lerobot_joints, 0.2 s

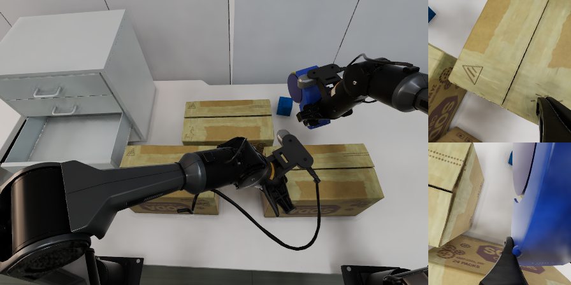R joints 11 100 -69 -2 45 -3, 386 -213 191, 32 7 -94, 31 -95 3, 58. L joints -68 107 -72 -1 33 1, 208 -93 181, 22 -42 -88, -89 -46 -1, 0. Camera -11 9 705, 53 8 -84, 3 -100 -8
{"right_j1.pos": 11.3, "right_j2.pos": 99.6, "right_j3.pos": -69.2, "right_j4.pos": -2.4, "right_j5.pos": 44.6, "right_j6.pos": -3.5, "right_grip.pos": 58, "left_j1.pos": -68.0, "left_j2.pos": 107.1, "left_j3.pos": -71.9, "left_j4.pos": -1.1, "left_j5.pos": 33.2, "left_j6.pos": 1.4, "left_grip.pos": 0}

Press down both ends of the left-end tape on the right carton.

{"right_j1.pos": 11.3, "right_j2.pos": 99.6, "right_j3.pos": -69.2, "right_j4.pos": -2.4, "right_j5.pos": 44.6, "right_j6.pos": -3.5, "right_grip.pos": 18, "left_j1.pos": -61.1, "left_j2.pos": 109.5, "left_j3.pos": -76.6, "left_j4.pos": -0.2, "left_j5.pos": 29.8, "left_j6.pos": 0.6, "left_grip.pos": 0}
